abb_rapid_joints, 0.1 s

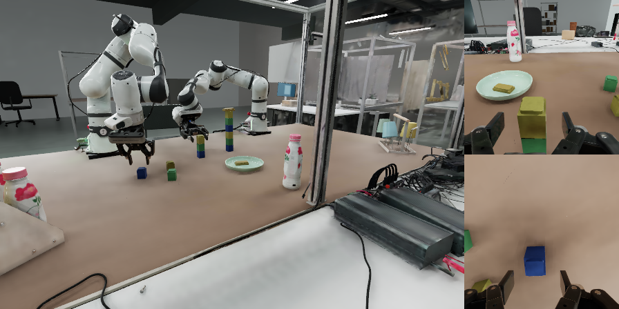R joints -105 -38 113 -131 51 121 -1, 451 -440 68, -20 8 -98, -44 -90 1, 64. L joints 52 -71 -123 -100 33 142 -123, 321 -108 96, 96 -1 -29, -1 -100 0, 77. Camera 1441 -610 386, -81 51 -29, 53 85 0
T_ROB_R: MoveAbsJ [-104.9,-37.9,112.7,-130.7,51.3,121.0,-1.4], vmax, fine, tool0;
T_ROB_R: g_MoveTo 63.7;
T_ROB_L: MoveAbsJ [52.2,-71.1,-123.0,-99.6,33.0,141.8,-122.8], vmax, fine, tool0;
T_ROB_L: g_MoveTo 76.9;

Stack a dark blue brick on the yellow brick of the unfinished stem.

T_ROB_R: MoveAbsJ [-105.5,-37.7,113.0,-131.2,51.7,121.7,-3.9], vmax, fine, tool0;
T_ROB_R: g_MoveTo 63.9;
T_ROB_L: g_MoveTo 76.4;
